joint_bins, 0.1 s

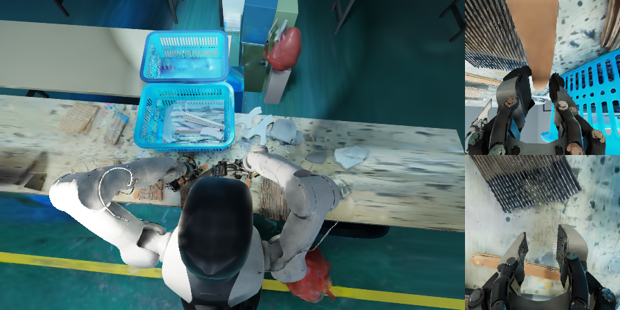R joints 63 -88 -70 -110 9 -33 -8, 353 -23 90, -3 50 -87, 99 13 4, 37. L joints 107 67 -99 -131 146 6 6, 348 157 85, 27 -33 -90, 78 63 -1, 21. Camera 77 -45 1072, 35 2 -94, 8 -100 1

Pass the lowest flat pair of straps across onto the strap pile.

128 128 128 128 128 128 128 80 131 131 122 132 136 135 128 13
